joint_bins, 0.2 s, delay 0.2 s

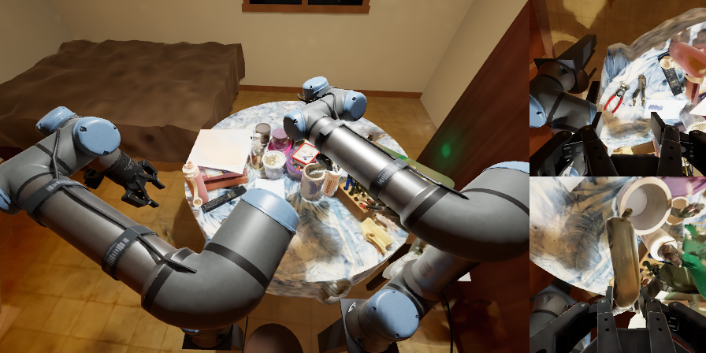R joints -55 -96 -86 -107 80 -19, 471 -163 294, -16 -33 -93, 82 -57 6, 35. L joints -28 -71 -99 -119 80 -29, 280 412 352, 1 -38 -92, 100 4 0, 63. Camera -125 64 937, 64 3 -77, 3 -100 -2

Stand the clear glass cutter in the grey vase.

132 118 137 117 117 123 0 128 128 128 128 128 128 182
